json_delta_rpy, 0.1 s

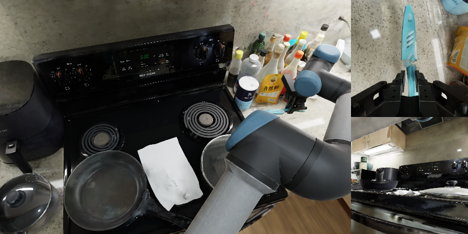R 497 -701 94, 0 2 -100, 92 -38 -1, 17. Camera 159 5 847, 54 -26 -80, -42 -91 1

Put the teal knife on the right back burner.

{"arm": {"grip": 0.01}}
